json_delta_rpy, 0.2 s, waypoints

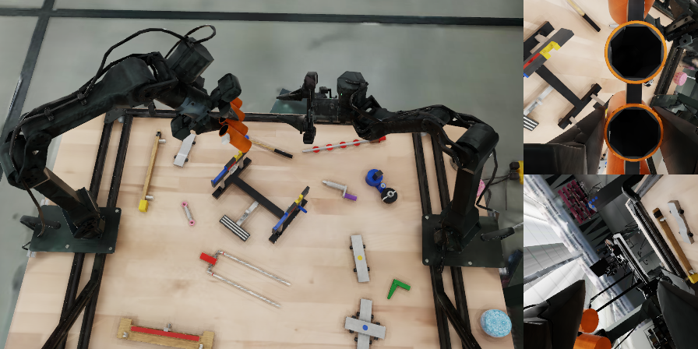R 292 -18 189, 14 98 -18, -57 -7 -82, 47. L 176 103 299, 10 -64 -76, 26 -72 64, 31. Camera -305 29 1070, 42 0 -91, 3 -100 2

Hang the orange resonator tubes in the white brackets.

{"right": {"position": {"x": -0.2, "y": -55.6, "z": -25.0}, "rotation": {"roll": -8.5, "pitch": -2.9, "yaw": 3.7}}, "left": {"position": {"x": -5.8, "y": -12.4, "z": -16.5}, "rotation": {"roll": 6.8, "pitch": -9.1, "yaw": -16.5}, "grip": 0.00}}
